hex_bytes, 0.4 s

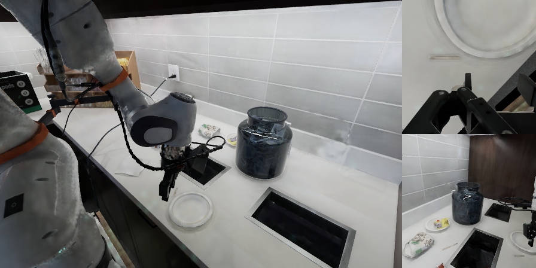R -118 498 492, -21 98 2, -20 -3 -98, 60. Camera 570, -1 49 87, 100 1 0

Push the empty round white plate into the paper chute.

8027F9827810807800513
